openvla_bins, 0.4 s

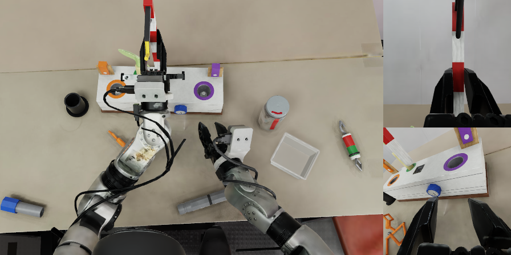R 41 -2 888, -34 -75 56, 86 -2 50, 38. L -68 -161 688, 0 -99 -17, 100 0 0, 14. Camera 924, 0 -29 -96

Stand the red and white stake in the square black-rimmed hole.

128 128 128 128 128 128 115 130 130 137 132 128 132 0
